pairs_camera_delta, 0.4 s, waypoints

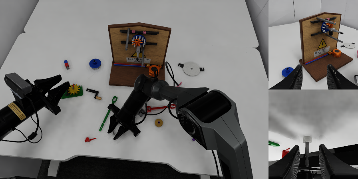R -72 158 691, -51 78 36, 68 63 -37, 24. L -217 -21 571, 62 -57 53, 78 54 -32, 31. Camera 702, 0 -50 -87

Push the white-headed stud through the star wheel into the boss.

R: position x=-1 y=-2 z=+0 rotation rx=+0.5 ry=-0.1 rz=+0.2 grip=+1 | L: position x=+0 y=+0 z=+0 grip=+1
